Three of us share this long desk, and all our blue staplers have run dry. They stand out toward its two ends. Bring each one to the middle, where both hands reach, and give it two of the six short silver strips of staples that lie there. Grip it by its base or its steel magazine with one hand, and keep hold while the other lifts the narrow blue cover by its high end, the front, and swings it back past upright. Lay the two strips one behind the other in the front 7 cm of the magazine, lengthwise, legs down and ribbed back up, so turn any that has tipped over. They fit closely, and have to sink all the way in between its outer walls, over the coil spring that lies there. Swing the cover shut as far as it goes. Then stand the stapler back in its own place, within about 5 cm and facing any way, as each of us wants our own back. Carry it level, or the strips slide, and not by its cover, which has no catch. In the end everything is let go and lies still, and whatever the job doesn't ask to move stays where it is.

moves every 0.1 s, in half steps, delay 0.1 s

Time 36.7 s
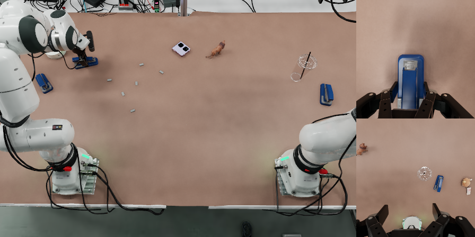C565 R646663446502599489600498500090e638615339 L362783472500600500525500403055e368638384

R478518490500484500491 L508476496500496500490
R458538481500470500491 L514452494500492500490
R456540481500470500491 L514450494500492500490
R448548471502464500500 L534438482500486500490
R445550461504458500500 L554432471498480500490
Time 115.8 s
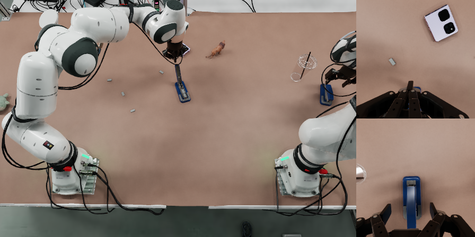C565 R701765419500600500597500477081e650619349 L494758453499600500595501530000e412645377

L508506478
L513490462
L515482450
L513478442
L509472434
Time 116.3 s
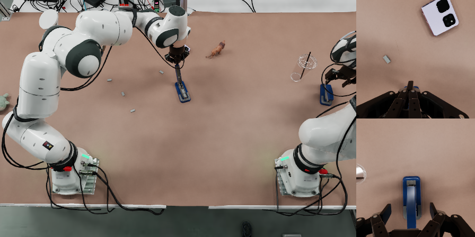C565 R701765419500600500597500477081e650619349 L497761450500600500596500528000e414646377

L505468428
L505470424
L505472422
L505478422
L505484422
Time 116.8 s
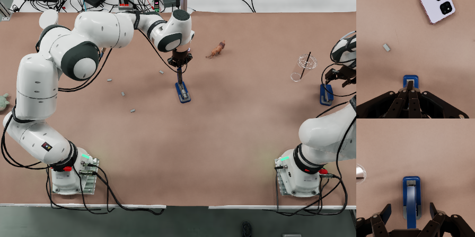C565 R701765419500600500597500477081e650619349 L500758441499600501596501528000e414642372

L505492422
L505496422
L505504422
L505510424
L503516426
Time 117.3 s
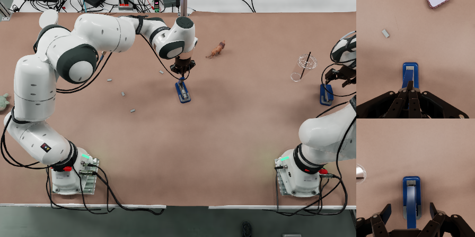C565 R701765419500600500597500477081e650619349 L504758430499600501596501528001e415639369

L501522430
L499524436
L497526444
L493516460
L492516468
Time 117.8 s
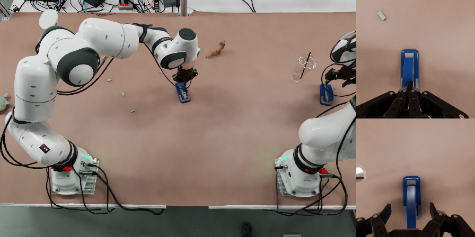C565 R701765419500600500597500477081e650619349 L506764420500600500596500528001e417639367

L492516474
L492514478
L494516480
L494516482
L494514486
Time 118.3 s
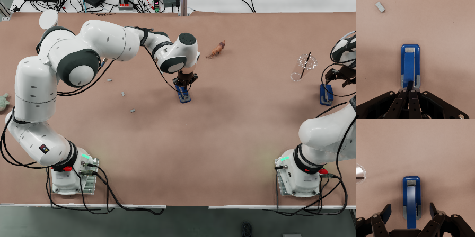C565 R701765419500600500597500477081e650619349 L506766417500600499596500528000e417639366

L494516486
L494518488
L494516490
L492514492
L492512494
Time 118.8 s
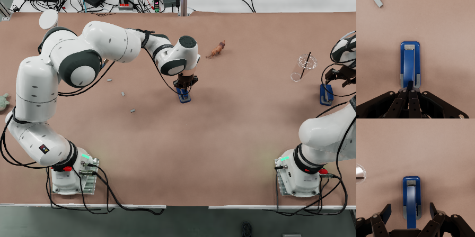C565 R701765419500600500597500477081e650619349 L507769415500600499596500528000e418640366

L492508494
L492506494
L492506494
L492506494
L492506496
L490506496
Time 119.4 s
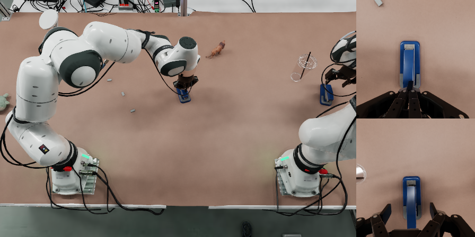C565 R701765419500600500597500477081e650619349 L507769415500600500596500529000e418640366

L490506496
L490506496
L490500496
L490494496
L490490496
L490486496
L490486496500498502540
L490486496500498502540
L490486496500498502540
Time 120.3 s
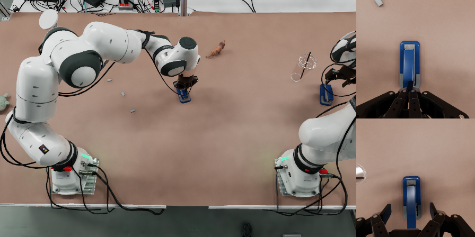C565 R701765419500600500597500477081e650619349 L507769415500600500596500529007e418640366

L488488494500498502540
L488488494500498502540
L488488494500500502540
L490488496500500502529
L494490496500500500516
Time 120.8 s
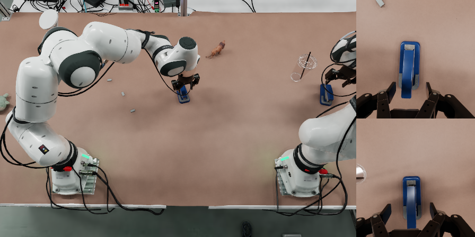C565 R701765419500600500597500477081e650619349 L506769415500600500596500530070e418639365

L496494496
hold
hold
L504504500
L506502500
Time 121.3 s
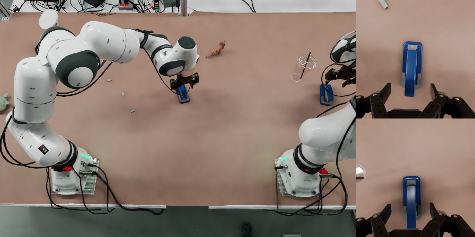C565 R701765419500600500597500477081e650619349 L505767414499600501596501529080e417638364

L506502500
L506502500
L506502500
L502504512
L498506522
L496508530
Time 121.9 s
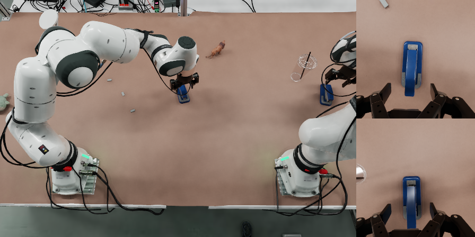C565 R701765419500600500597500477081e650619349 L505767415499600500595501530080e417638365

L495510536
R498520494 L497512538498504498500
R496538486 L499512540498506498500
R496556484 L504534532498506498500
R496564486500502502500 L508550524498506498500
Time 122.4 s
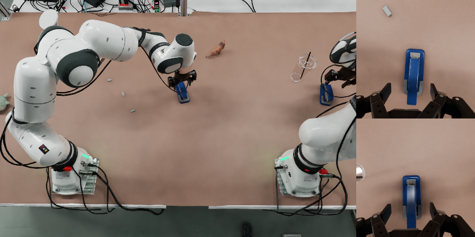C565 R700767418501600501597500477081e651620350 L502768419499600501595501531080e417638366

R498556494 L512552516
R502554502 L514554512
R504548506 L514548514
R504544508 L514542516
R504538508 L512534516
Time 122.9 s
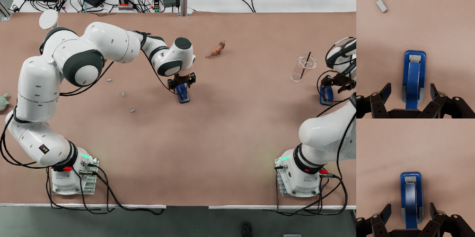C565 R699775415501600500597500476081e652622354 L502775420499600500595501531080e419642368

R506536510 L512530516
R506534510 L512528516
R506534510 L512528516502506500500
R506532512 L510528516502506500500
R506532512 L510526516502506500500
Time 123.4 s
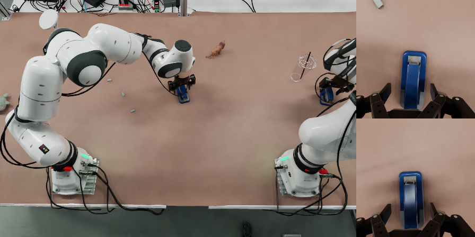C565 R699779415501600500597500476081e653623357 L502779420500600499595500531080e420644369

R506530514 L510526516502506500500
R508526514 L512520514502506500500
R508522514 L512516514502506500500
R508518514 L512512514502506500500
R506516514 L510510514502506500500
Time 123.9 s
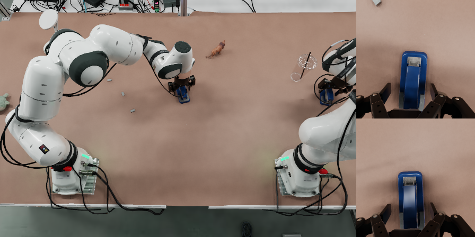C565 R699781415501600500597500476081e653625359 L502782420500600499595501531080e421646370

R506516514 L510510514502506500500
R506514510 L508510512502506500500
R506512506 L506508510
R502508502 L502506508
L500502504
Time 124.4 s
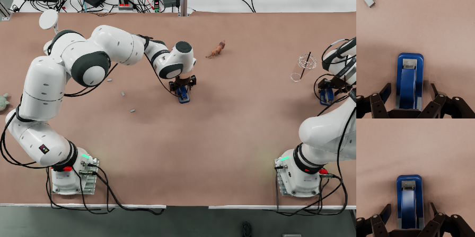C565 R700783416500600501597500476081e654626361 L503783421500600499596500529080e421647371

hold
R498494500 L498496500
R498494500 L498496500
R498494498 L498496498
R498494498 L498496498
R498494498 L498496498
R498494498 L498496498
R498494498 L498496498
R498494498 L498496498
R498494498 L498496498
R498494498 L498496498
R498494498 L498498498
R498496498 L496498498
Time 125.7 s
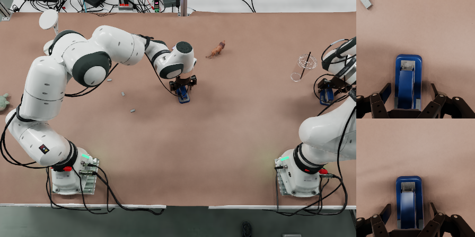C565 R700783417500600500597501476080e655627362 L504783422500600500596500528080e422648371

R498496496 L496498498
R498498494 L496498498
R496500494 L496500496
R498500494 L496500496
R498500496 L496500496
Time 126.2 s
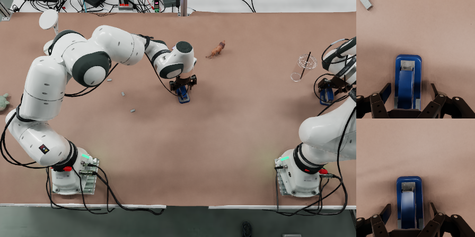C565 R700783417500600501597501476080e654626362 L504783422500600500596500528080e421648371

L496500496
L496500496
hold
hold
hold
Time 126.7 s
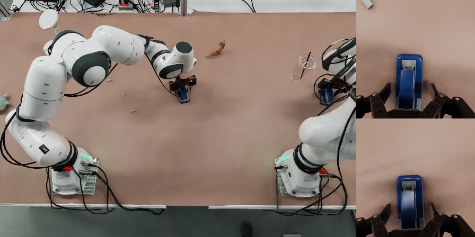C565 R700783417499600501597501476080e654626362 L503783422500600500596500528080e421647371

hold
hold
hold
R500500500498500500460 L500500500500500500460
R500500500498500500460 L502500500500500500460
R500500502500500498460 L502500500500500500460
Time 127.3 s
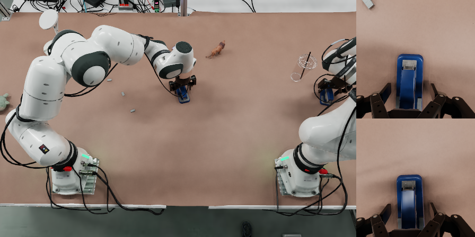C565 R700783416499600500597501476073e654626361 L503783422500600500596500528072e421647371

R502500504500500498460 L502500500500500500460
R500500504500500498460 L502502500500500500460
R502500502500500498460 L502502500500500500460
R502502502500500498460 L502502500500500500460
hold
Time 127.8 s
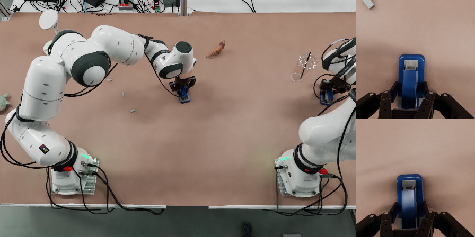C565 R699783416499600500597501476055e654626361 L503783422500600500596500528054e421647371

hold
hold
R504502500
R504502502 L494476504500496500490
L486452506500490500490
L464434515500482500490
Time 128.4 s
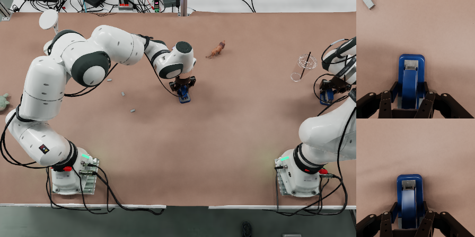C565 R700782416500600500597500476055e654626361 L503782422500600500596500529054e421646371

L444422519500478500490
L446434513500480500490
R496486500500502500490 L432452513498478500490
R490470500500504500490 L422470513498474498490
R484456500500506500490 L412482515496470498490
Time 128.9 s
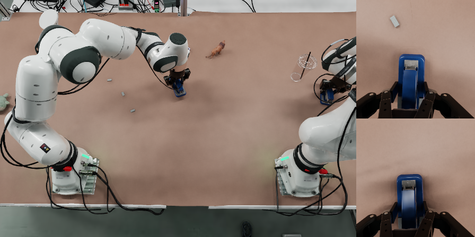C565 R700782417500600500597500476055e654626361 L495773426498600501592501539054e415640369

R482456500 L432488513498476496490
R468450486500506504490 L432486517498476494490
R458446475500506504490 L430484519500474494490
R449442465500506504490 L422484525500470494490
R456450469 L438482519500476494490
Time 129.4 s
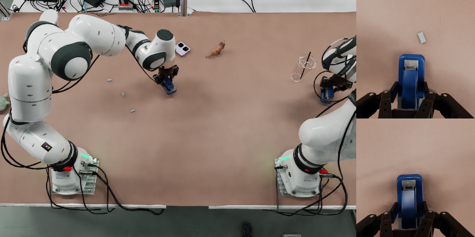C565 R698777417502600500596498472055e651623357 L480773430497600500585502552054e410636369

R443458457 L434482521500474494490
R433468445500498506490 L432482523500472494490
R423474433 L422482527502468494490
R435476447 L440482521502476494490
R429476457 L436482523502474494490
